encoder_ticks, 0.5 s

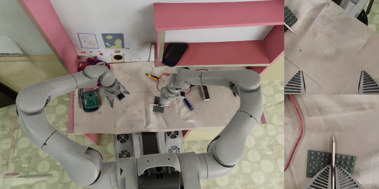R joints 12 -45 -120 -115 -114 51 -17, 421 -89 19, 2 22 -98, -99 14 1, 5. L joints -34 50 136 -115 -11 -1 -56, 437 154 109, 0 -10 -99, -57 82 -9, 119. Camera -42 41 1258, 40 -2 -92, -9 -100 -2
2188,1542,683,739,749,2625,1857,5,1666,2613,3601,742,1928,2036,1409,119

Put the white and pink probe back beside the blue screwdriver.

2221,1531,690,721,762,2641,1846,0,1666,2613,3601,742,1928,2036,1409,119
